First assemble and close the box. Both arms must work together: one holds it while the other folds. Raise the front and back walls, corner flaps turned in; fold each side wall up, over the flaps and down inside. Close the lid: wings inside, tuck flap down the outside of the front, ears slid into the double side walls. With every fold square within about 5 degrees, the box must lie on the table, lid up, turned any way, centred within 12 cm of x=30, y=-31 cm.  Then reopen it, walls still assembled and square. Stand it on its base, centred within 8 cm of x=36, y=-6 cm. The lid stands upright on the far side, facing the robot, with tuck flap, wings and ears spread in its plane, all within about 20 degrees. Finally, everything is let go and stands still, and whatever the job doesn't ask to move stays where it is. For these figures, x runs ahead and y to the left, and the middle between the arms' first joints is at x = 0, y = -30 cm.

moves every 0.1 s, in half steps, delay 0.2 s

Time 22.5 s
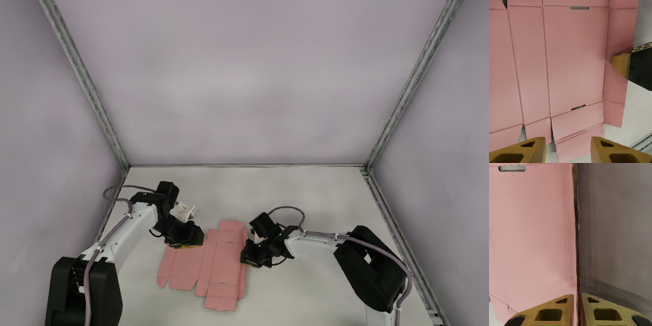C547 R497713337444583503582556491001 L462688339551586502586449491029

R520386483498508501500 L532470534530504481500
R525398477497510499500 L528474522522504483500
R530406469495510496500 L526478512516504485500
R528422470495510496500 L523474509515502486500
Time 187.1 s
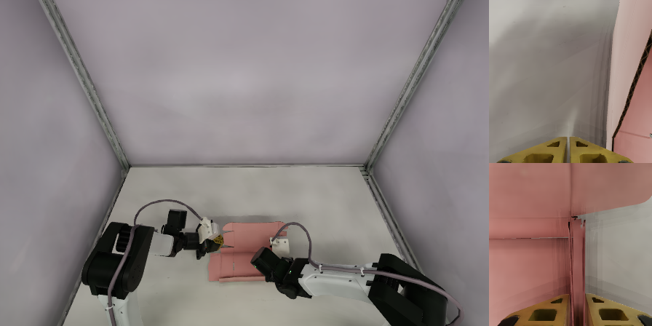C547 R524711336500579561600499501006 L481709355588542520524497403000

L492496446506492506500
L505482459512492504500
L512482471512494504500
L510484486510492505500
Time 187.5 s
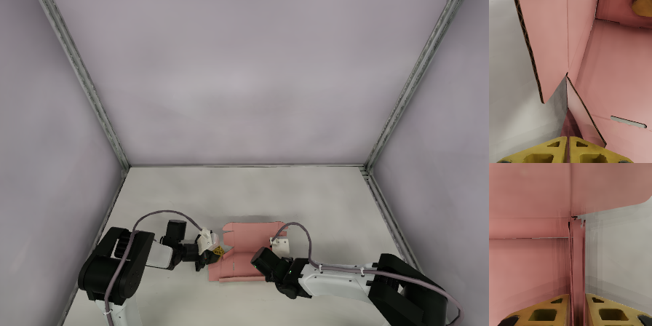C547 R524711336500579561600499501006 L481712345587544520526492404000

L508486495510492505500
L508488497510490505500
L506488498509490503500
L507488500509490503500
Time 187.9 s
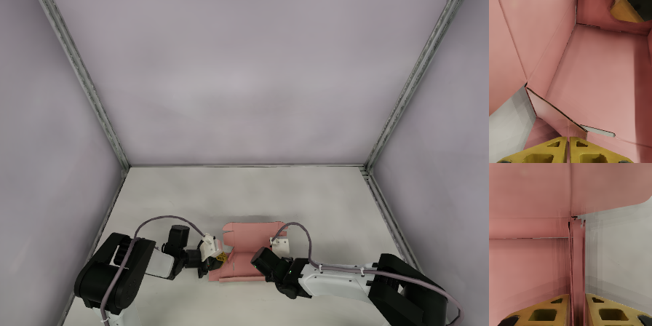C547 R524711336500579561600499501006 L484712340588544520525493403000

L505488504509490503500
L506486506510492505500
L504486507510492505500
L503488508509492503500
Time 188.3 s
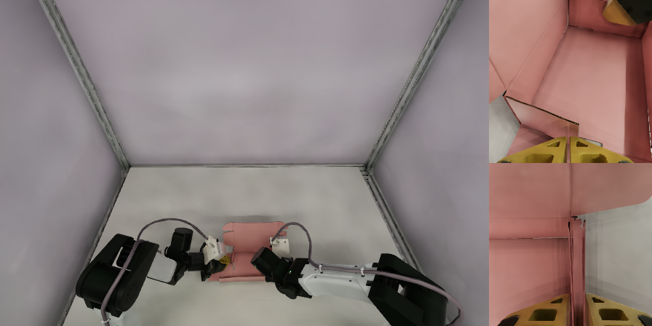C547 R524711336500579561600499501006 L486712338588544520525493403000

L501488509509490503500
L498490508509490503500
L495492508508492505500
L494492509508492505500
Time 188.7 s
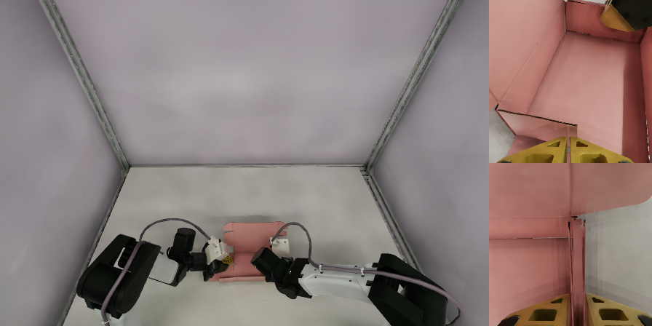C547 R524711336500579561600499501006 L488711338588544520525494403000

L492492510508492505500
L492492510508492505500
L492492510508492505500
L492492510508492505500
L492492510508492505500
L493492507508494505500
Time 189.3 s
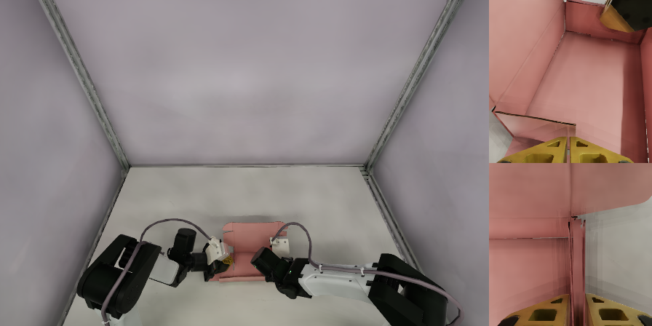C547 R524711336500579561600499501006 L489711338587544521526494404000

L496492505507496503500
L497496502
hold
hold
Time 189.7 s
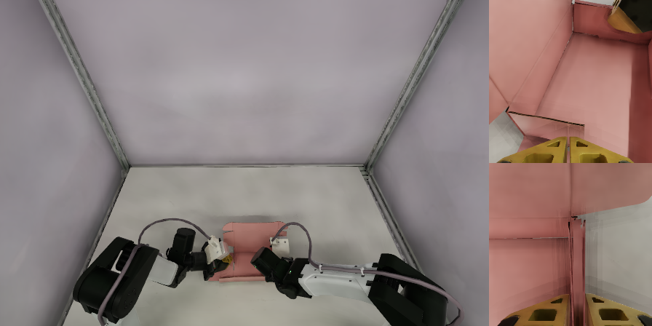C547 R524711336500579561600499501006 L488710339586545524528497404000

hold
hold
L479498497
L456498495
L439498472
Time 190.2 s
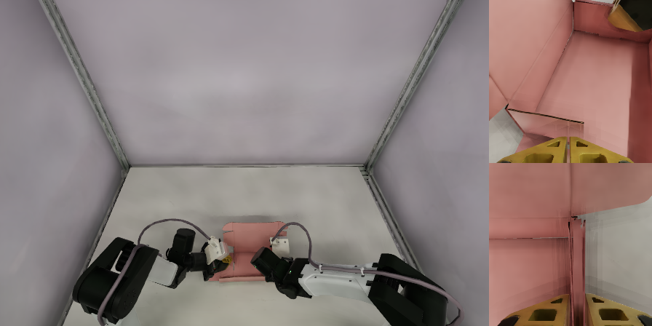C547 R524711336500579561600499501006 L488710339586545524529497404000

L430502450
L449506440493508497500
L470508431493510497500
L485506424492510495500
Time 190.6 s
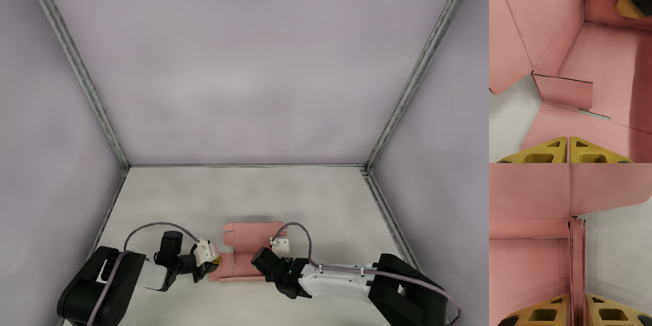C547 R524711336500579561600499501006 L478709337584545530533501406000

L488506415492510495500
L488500418492508495500
L500502426492506495500
L513504428491506497500
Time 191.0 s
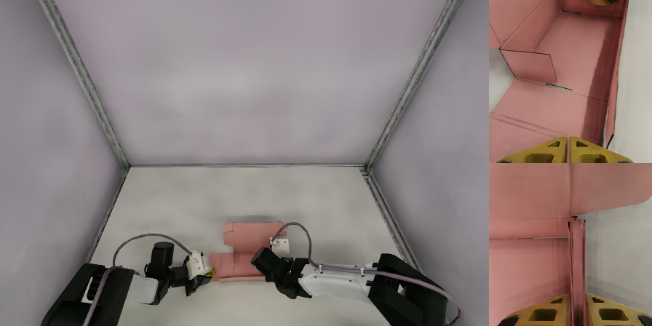C547 R524711336500579561600499501006 L475709327585545528531501405000

L529506448491506497500
L539502475493502497500
L534500504
L525502517496494498500
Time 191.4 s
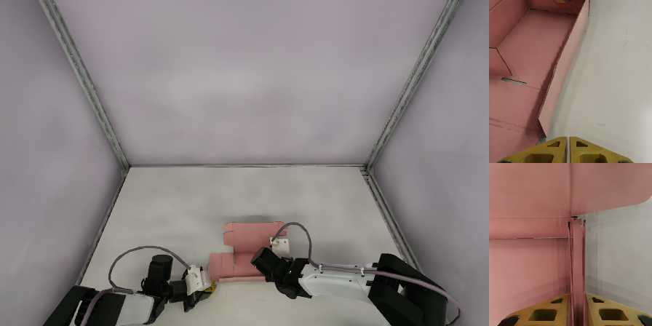C547 R524711336500579561600499501006 L477709316586545524527500404000

L508506535493494500500
L498506549496496500500
L499500562
L501504561
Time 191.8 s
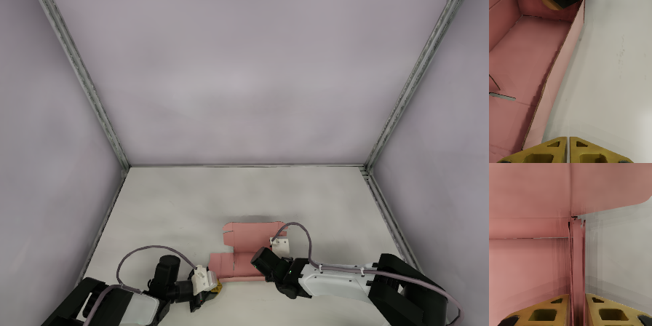C547 R524711336500579561600499501006 L481709317586545524527499404000

L503510534493502500500
L509512525491502501500
L513512520491504501500
L513512520491502501500
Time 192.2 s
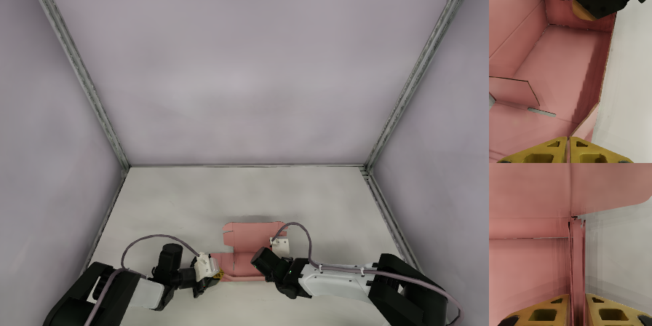C547 R524711336500579561600499501006 L481708327586544527529501404000

L514512517491502501500
L516514511491502501500
L518514513491500501500
L514512515491500501500
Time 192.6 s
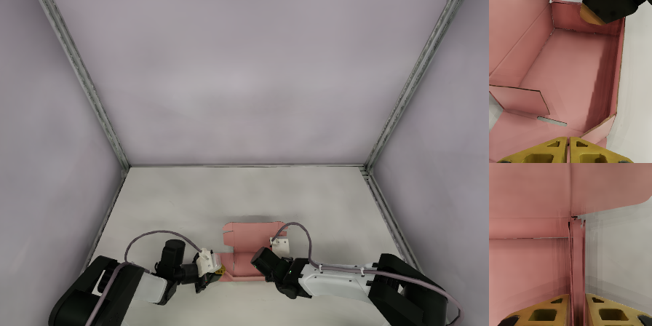C547 R524711336500579561600499501006 L483708330586544526528501404000

L514508517494498502500
L515506519
L513508513
L510510512
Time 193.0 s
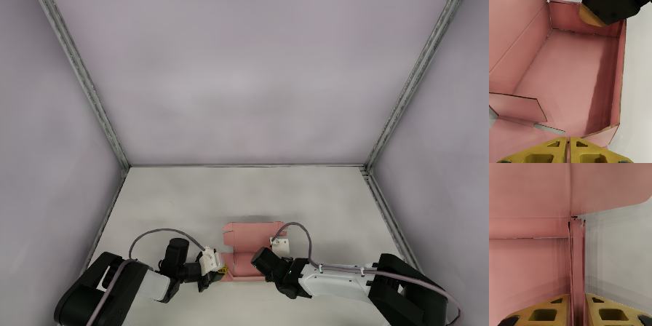C547 R524711336500579561600499501006 L485709330586544525528500404000

L509508513
L507508515
L507506515
L504506514
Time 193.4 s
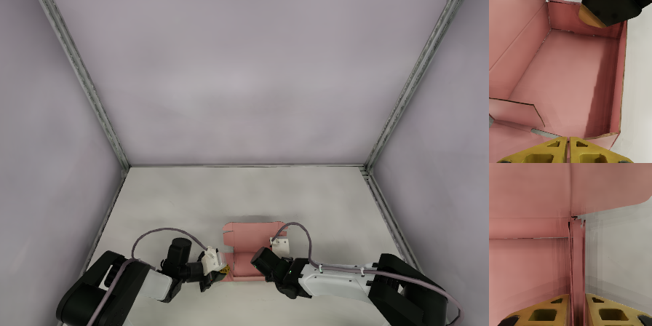C547 R524711336500579561600500501006 L486709330586545525528499404000

L505506511
L505506511
L505506511
L505506511
L505506511
L504506509
L500504504
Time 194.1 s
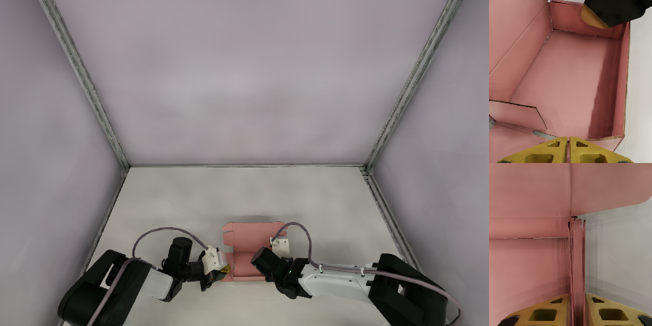C547 R524711336500579561600500501006 L487709331586545525528499404000

hold
hold
hold
R500500500500500500514 L488496500
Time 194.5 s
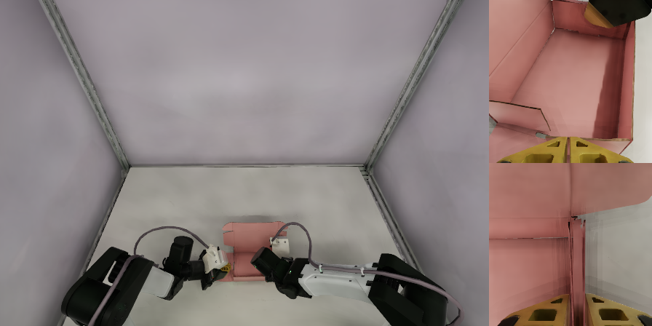C547 R524711336500579561600500501006 L487710332586545525529498404000

R500500500500500500514 L477492501
R501500502500500500521 L467468500499500498514
R500500500500500500513 L463444495499504498509
R500482496500500500507 L478444492497496499507
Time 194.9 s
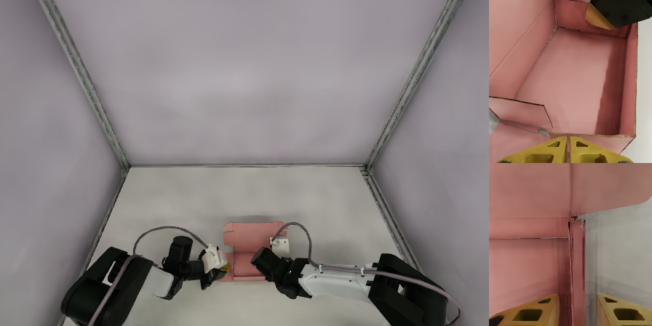C547 R524711336500579561600500501019 L486710332585546525529498404000

R499464491 L493464485490486499500
R501444487 L499496479478476502500
R503434482 L495512482473468506500
R504458476498486494500 L492512488474462507506
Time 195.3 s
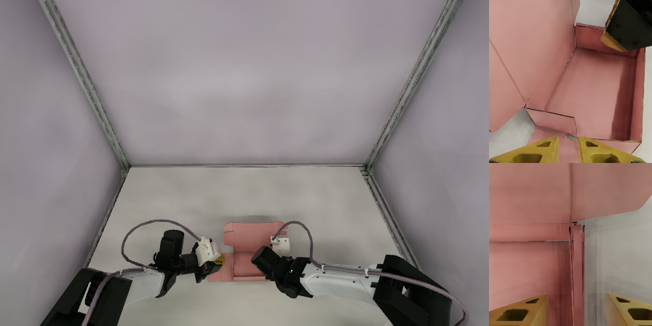C547 R524708337499579561600501501032 L483700335584544531535501406010

R505486475496470491500 L488508493477458508506
R507510477495458489500 L487510494477456508506
R504524473494448487500 L483512496477456508500
R497526476496442491500 L482516497475454509505
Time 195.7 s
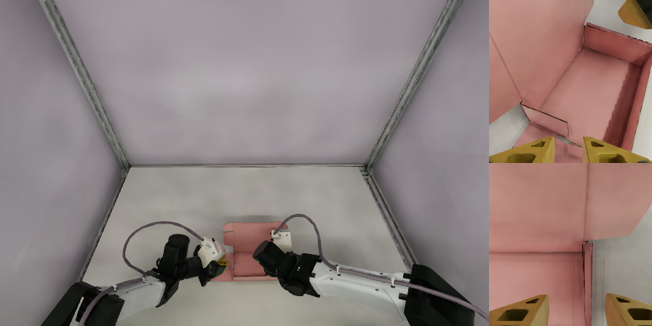C547 R523698336493577563600504506032 L484699334578548540548494412015

R492520484497442495500 L480516499475454509500
R487514487498440497500 L480514499477452508505
R483512485499440498500 L478510502479452509500
R481514481499438498500 L480504506481452507500
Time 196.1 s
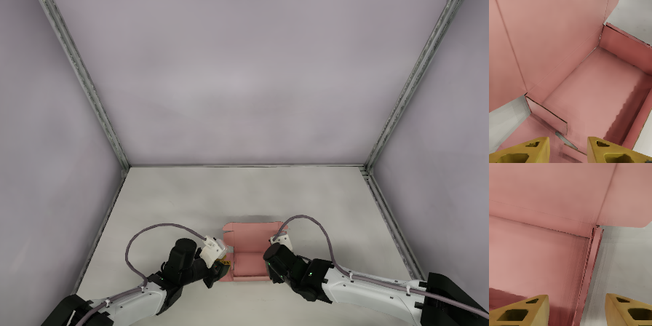C547 R523699332481579559595501530032 L485699334569554548563488423021

R483514480500438500500 L480498510482452509500
R483514480500436500500 L483490514484452508506
R482512479500436500500 L481488515485452507506
R479512478499436503500 L480490513485450507506
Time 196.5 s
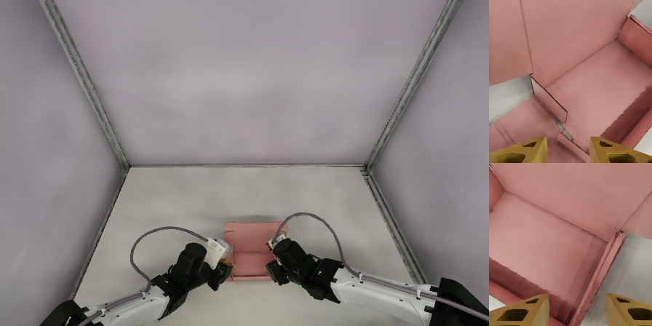C547 R522699331467579552585501553032 L485701333558561554576483438025

R479512475499436503500 L478492510487452509500
R480512472499436503500 L478492510487452509500
R481512470499434503500 L475496509485452510500
R481512470499434503500 L474502507483452511505
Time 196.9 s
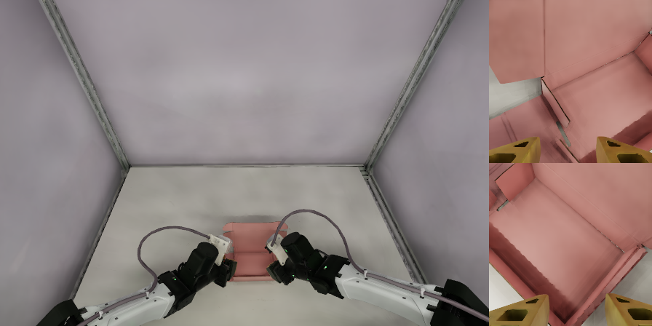C547 R521699331456579542569500572032 L486699334546566560587481454031

R482512469498434504500 L473508506483452514505
R482514469497434502500 L471508502481452515506
R481514470496434500500 L471506502482452516500
R479514471494434502500 L469504501484452515505
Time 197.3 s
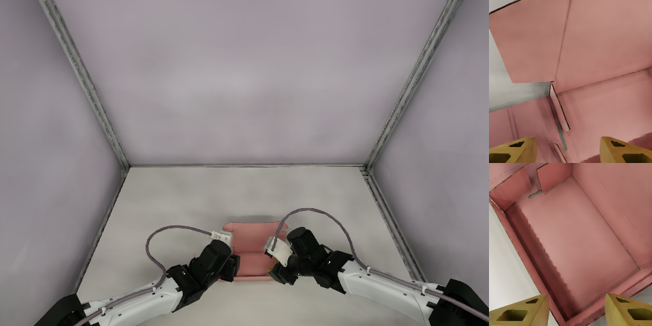C547 R520699329445578530548499588032 L487697336533571562594479473036

R482512469494434502500 L467506497484452515500
R486514466492436503500 L478524500487464525500
R488514463492436503500 L491538504493474533500
R490514466491450504500 L488536503496484531500
